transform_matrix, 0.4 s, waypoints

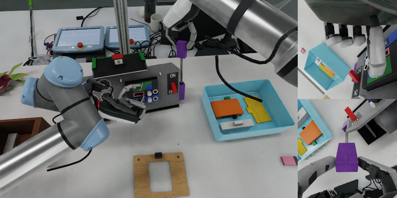R 783 -209 274, -20 -17 -96, 49 83 -25, 36, tips -6 78 237, -4 136 227, -24 81 150, -42 83 144, -64 89 139. L 647 -39 156, 75 -65 -14, -39 -26 -88, 32, tips 5 87 231, 2 142 223, 19 91 151, 38 92 152, 53 88 141. Camera 216 -44 794, 53 -4 -85, -6 -100 1
right matrix: -0.846 0.495 -0.199 0.783 0.527 0.832 -0.174 -0.209 0.079 -0.252 -0.964 0.274; gripper: 0.036; thumb: -0.006 0.078 0.237; index: -0.004 0.136 0.227; middle: -0.024 0.081 0.150; ring: -0.042 0.083 0.144; little: -0.064 0.089 0.139
left matrix: -0.539 -0.392 0.745 0.647 -0.710 -0.264 -0.653 -0.039 0.452 -0.881 -0.136 0.156; gripper: 0.032; thumb: 0.005 0.087 0.231; index: 0.002 0.142 0.223; middle: 0.019 0.091 0.151; ring: 0.038 0.092 0.152; little: 0.053 0.088 0.141

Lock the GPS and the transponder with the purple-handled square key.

right matrix: -0.846 0.495 -0.196 0.787 0.527 0.832 -0.174 -0.209 0.077 -0.251 -0.965 0.285; gripper: 0.000
left matrix: -0.540 -0.391 0.745 0.647 -0.710 -0.264 -0.653 -0.039 0.452 -0.882 -0.135 0.156; gripper: 0.040; index: 0.002 0.141 0.223; middle: 0.018 0.091 0.151
